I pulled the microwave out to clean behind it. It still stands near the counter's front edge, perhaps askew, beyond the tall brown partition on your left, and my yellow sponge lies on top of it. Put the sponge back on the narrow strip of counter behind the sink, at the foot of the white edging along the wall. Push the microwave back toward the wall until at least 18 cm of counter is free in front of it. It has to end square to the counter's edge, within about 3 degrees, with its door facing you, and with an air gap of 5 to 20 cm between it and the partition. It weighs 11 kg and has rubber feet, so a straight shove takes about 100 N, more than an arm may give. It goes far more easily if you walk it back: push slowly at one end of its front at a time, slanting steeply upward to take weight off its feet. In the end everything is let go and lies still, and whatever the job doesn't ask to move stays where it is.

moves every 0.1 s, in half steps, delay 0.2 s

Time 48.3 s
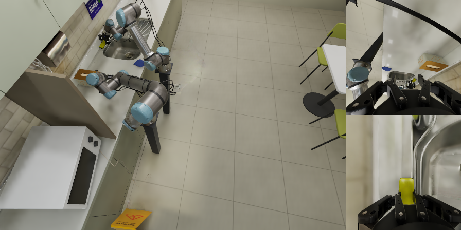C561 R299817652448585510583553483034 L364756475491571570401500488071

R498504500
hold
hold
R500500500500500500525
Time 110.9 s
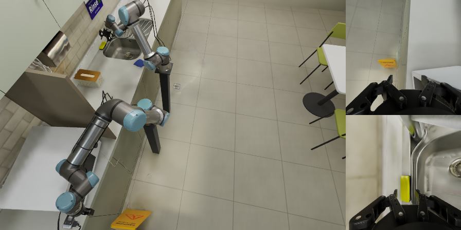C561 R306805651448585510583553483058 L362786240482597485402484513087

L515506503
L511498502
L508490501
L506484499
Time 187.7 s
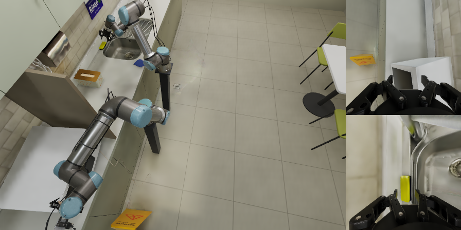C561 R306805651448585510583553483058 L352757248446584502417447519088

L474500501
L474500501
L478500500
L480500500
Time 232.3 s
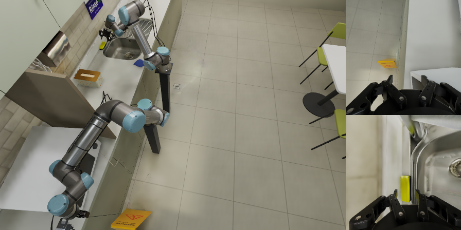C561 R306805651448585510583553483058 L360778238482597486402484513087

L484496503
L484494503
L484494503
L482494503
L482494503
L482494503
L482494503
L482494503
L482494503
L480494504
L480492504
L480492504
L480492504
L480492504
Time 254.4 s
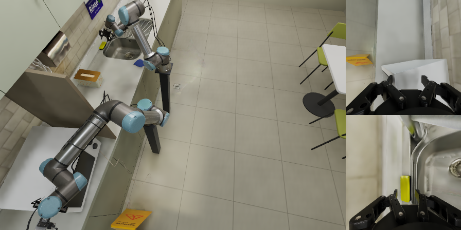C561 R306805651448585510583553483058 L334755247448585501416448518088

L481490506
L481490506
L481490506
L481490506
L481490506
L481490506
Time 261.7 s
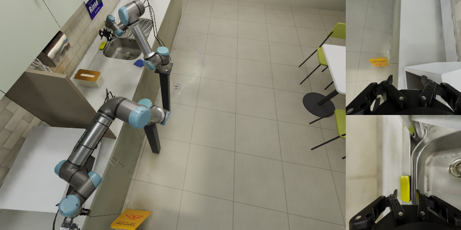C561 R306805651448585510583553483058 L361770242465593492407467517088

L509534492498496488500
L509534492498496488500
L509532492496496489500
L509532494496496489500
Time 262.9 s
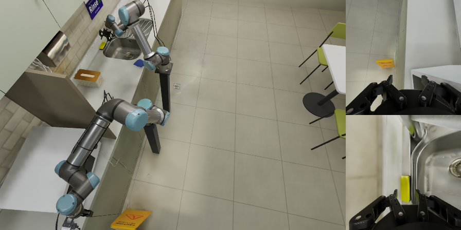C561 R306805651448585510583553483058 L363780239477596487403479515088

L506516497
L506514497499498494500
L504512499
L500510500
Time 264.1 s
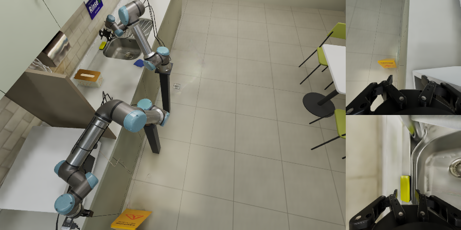C561 R306805651448585510583553483058 L362783239481597486403483514088

L494502499
L496502499
hold
hold
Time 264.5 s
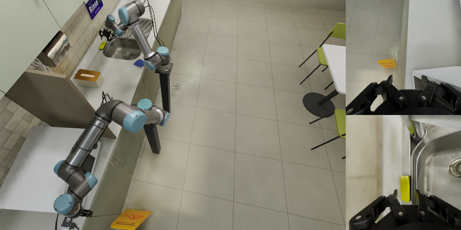C561 R306805651448585510583553483058 L361784239481597486403483514088

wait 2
L500500500
hold
L498500500
L496500501
L494500501
L494500501
L494500501
L494500501
L496500501
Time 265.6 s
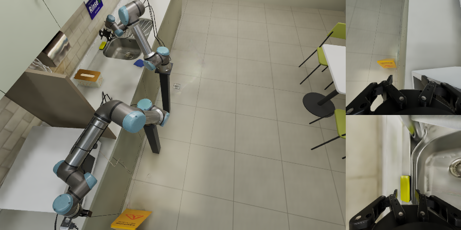C561 R306805651448585510583553483058 L360784239481597486402483514088

L496500503
L496500501
hold
L496500501
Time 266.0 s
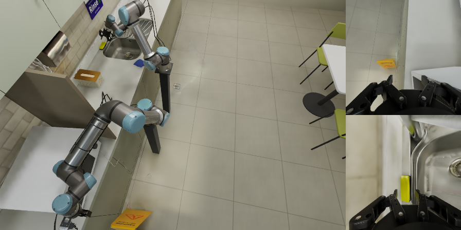C561 R306805651448585510583553483058 L360784239481597486402483514088

L496500501
L494500501
L494498501
L494498501
L494498501
L494498501
L492496501
L492496501
L492496501
L492496501
L492496501
L490494502
L490494502
L490494502
L490494502
L490494502
L490492502
L488492502
L488492502
L488492502
L488492502
L486492503
L486492503
L486492503
L486490503
L486490503
L484490503
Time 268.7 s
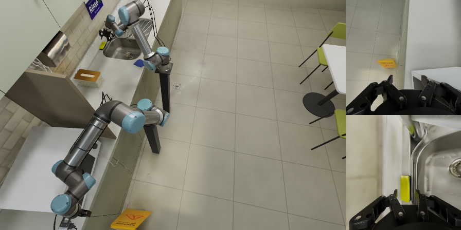C561 R306805651448585510583553483058 L360783238482597486402484513087

L484490503
L484490503
L484490503
L484490503
L484490503
L484490503
L484492503
L484492503
L484492503
L484492503
L484492503
L484492503
L484492503
L484492503
L484492503
L484490503
L484490503
L484490503
L484490503
L482488503
L482488503
L482488503
L482488501
L482488501
L482486501
L482488501
L482488501
L482486503
L482486503
L482486503
L480486504
L480486504
L480486502
L480486502
L480486504
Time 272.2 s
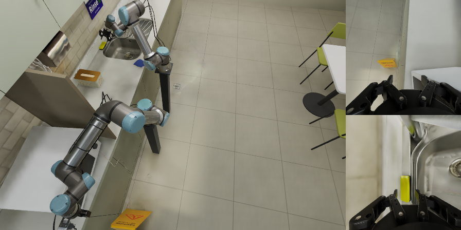C561 R306805651448585510583553483058 L360782238483597486402484513087

L480486502
L480486502
L480486502
L480486504
L480486504
L480486504
L480486504
L480486504
L480488504
L480488504
L480488504
L480488504
L480488504
L480488504
L480488504
L480488504
L480488504
L480488504
L480486504
L480486504
L480486504
L478486504
L478486504
L478486504
L478486504
L478484504
L478484504
L478484504
L478484502
L478484502
L478484504
L478484504
L476484504
L476484504
L476484504
L476484502
L476484502
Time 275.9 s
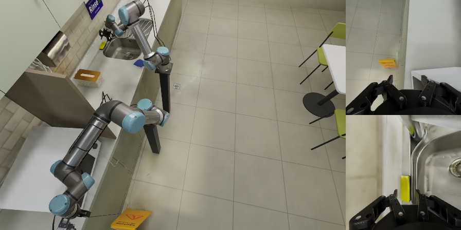C561 R306805651448585510583553483058 L360781238483598486402485513087

L476482502
L476484504
L476484504
L476484504
L476484504
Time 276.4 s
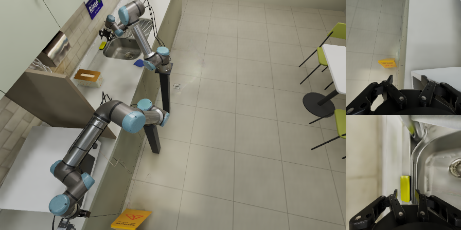C561 R306805651448585510583553483058 L360781238483597486402484513087

L476484504
L476486504
L476486504
L476486504
L476486504
L476488504
L476488504
L476488504
L476488504
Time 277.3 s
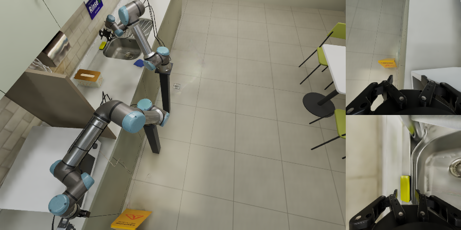C561 R306805651448585510583553483058 L360780238483597486402484513087

L476488504
L476488504
L476488504
L476488504
L476488504
L476488504
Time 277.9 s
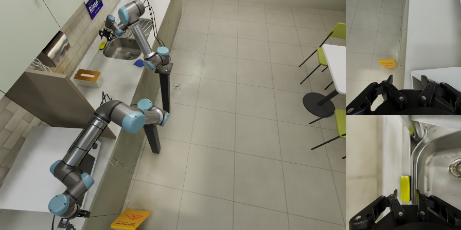C561 R306805651448585510583553483058 L360780238482597486402484514087

L476488504
L476488504
L476488504
L476488504
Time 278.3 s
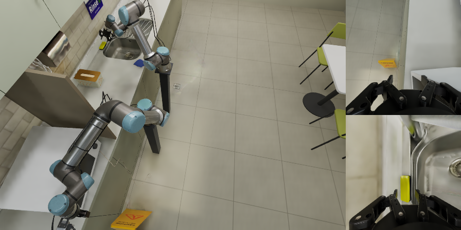C561 R306805651448585510583553483058 L360780238483597486402484513087

L476488504
L474488505
L476486504
L474488505
L474488505
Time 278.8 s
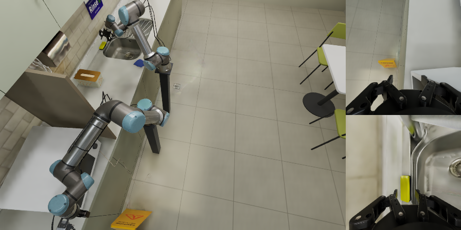C561 R306805651448585510583553483058 L360780238483597486402484513087

L474486505
L474486505
L474486505
L474486505
L474486505
L474486505
L474486505
L474486505
L472486505
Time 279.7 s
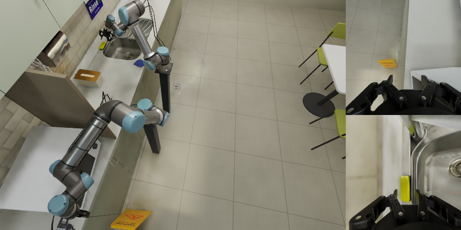C561 R306805651448585510583553483058 L360780238483597486402484513087

L472484505
L472484505
L472484505
L472484505
L472484505
L472484505
L472486505
L472486505
L472486505
L472486505
L472486505
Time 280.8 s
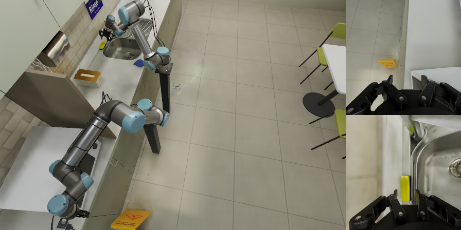C561 R306805651448585510583553483058 L360779238483597486402484514087

L472488505
L474490505
L474490505
L475488507
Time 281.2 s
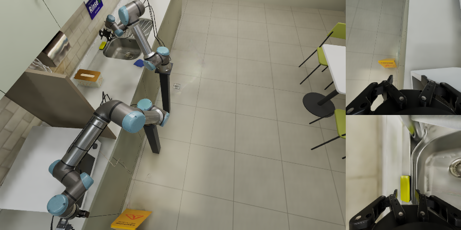C561 R306805651448585510583553483058 L359779238483597486402484513087

L475490507
L475490507
L474490505
L474490505
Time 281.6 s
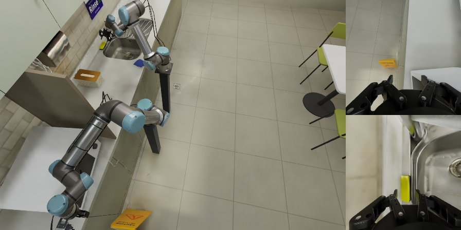C561 R306805651448585510583553483058 L359779238483597486402484513087

L475490507
L475490507
L475488507
L474488505
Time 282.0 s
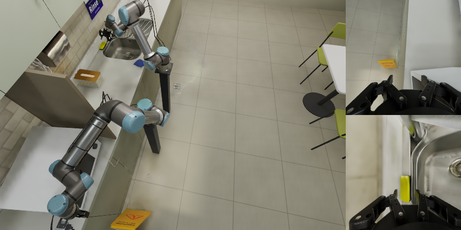C561 R306805651448585510583553483058 L359779238482597486402484513087

L474488505
L474488505
L472488505
L474488505
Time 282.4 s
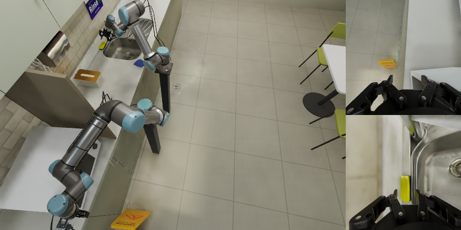C561 R306805651448585510583553483058 L359779238482597486402484514087

L500500500500500500500
hold
L502500500
L504500499
L506510499
L506510501
L508510501498502502500
L511508502
L513506502
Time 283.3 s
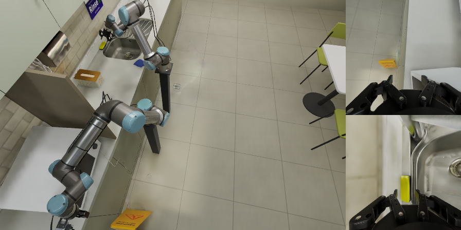C561 R306805651448585510583553483058 L359778238483597486402484513087

L510500500499502504500
L508498501
L506500501
L506502501
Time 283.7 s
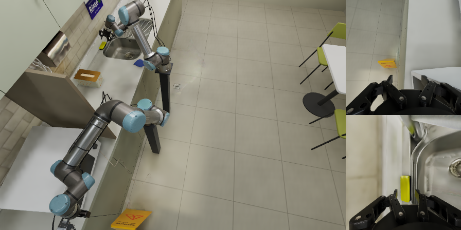C561 R306805651448585510583553483058 L360780238482597486402484514088

L504502499
L504500499
L504500499
L504498499
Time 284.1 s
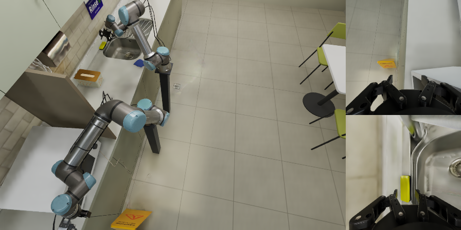C561 R306805651448585510583553483058 L360780238481597486403483515088

L504498499
L504498499
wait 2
L498492500
L494488501
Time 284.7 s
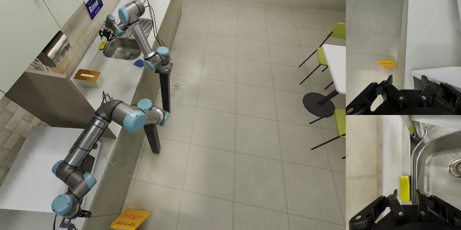C561 R306805651448585510583553483058 L361781238480597485403483515088

L492488501
L490490502
L490492502
L490496502
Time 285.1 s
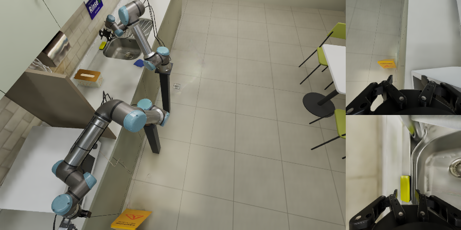C561 R306805651448585510583553483058 L361780238480597485403482515088

L492498501
L492498499
L494498499
L494500499
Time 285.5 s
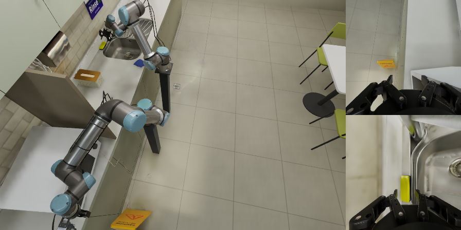C561 R306805651448585510583553483058 L360779238480597485403482515088

L496502501
L496504501
L498504500
L498504500
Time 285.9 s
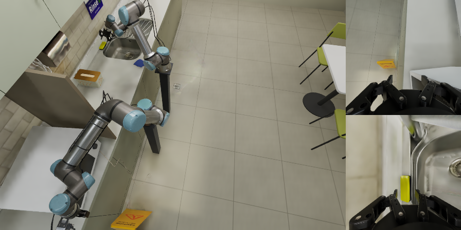C561 R306805651448585510583553483058 L359778238480597485403482515088

L496504501
L496504501
L496502499
L496502499
L496502501
L494500501
L494500501
L494500501
L494500501
L494498501
L492498501
L492498501
L492498501
L492498499
L492496499
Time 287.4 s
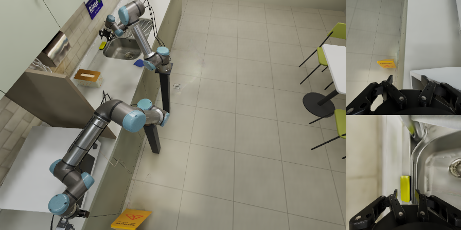C561 R306805651448585510583553483058 L359778238481597485403483514087

L490496500
L490496502
L490496502
L490496502
L490496502
L488494502
L488494502
L488494502
L488494502
L488494502
L486494503
L486494503
L486494503
L486494501
L486494501
L486494503
L486496503
L486496503
L486496503
L486496503
L486496503
L486496503
L486496503
L486496503
L486496503
L486496503
L486494503
L486494503
L486494503
L484494501
L484494501
L484494501
L484494501
L484494501
L484492501
L484492501
L482492501
L482492501
L482492501
L482492501
L482494501
L482494501
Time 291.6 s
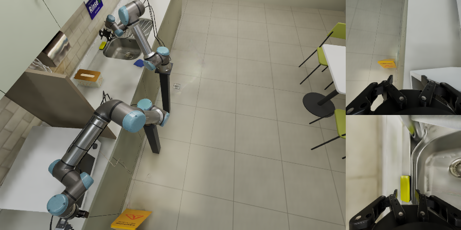C561 R306805651448585510583553483058 L359777238481597485402483514087

L482492501
L482492501
L480492502
L480492502
L480492502
L480494504
L480494504
L480494504
L480494504
L480494504
L480494504
L480494504
L480494504
L480494504
L480494504
L480494504
L480494504
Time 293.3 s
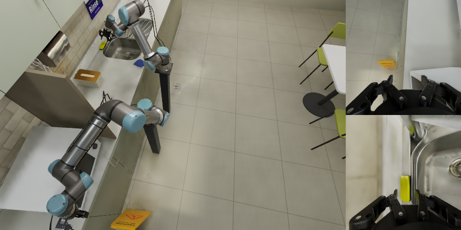C561 R306805651448585510583553483058 L359777238481597485402483514087

L480494504
L480494504
L480494504
L480494504
L480492502
L480492502
L478492502
